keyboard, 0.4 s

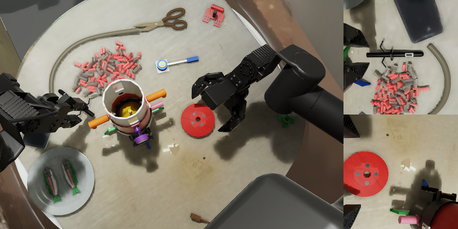R 87 963 214, -40 87 -31, -61 0 79, 108. L -245 932 211, 26 94 21, 55 -33 77, 30. Camera 1005, 0 98 22, 100 0 0

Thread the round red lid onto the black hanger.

R> x1 L> a1 f6 q1 l1
